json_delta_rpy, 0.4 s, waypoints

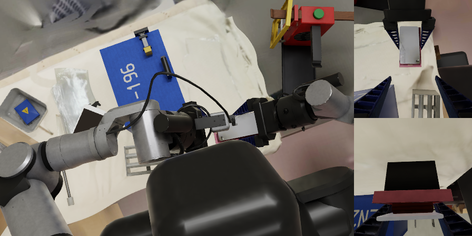R 216 -205 40, 9 65 -76, -99 13 -1, 73. L 218 -108 147, -6 -55 -83, -99 13 -1, 86. Camera 125 9 1110, 16 -5 -99, -30 -95 0

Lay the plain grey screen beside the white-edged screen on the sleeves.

{"right": {"position": {"x": -0.2, "y": -0.2, "z": -0.1}, "rotation": {"roll": -0.1, "pitch": -0.1, "yaw": 0.0}, "grip": 0.31}, "left": {"position": {"x": 1.3, "y": -71.4, "z": -85.2}, "rotation": {"roll": 0.0, "pitch": 0.2, "yaw": -0.6}, "grip": 0.84}}
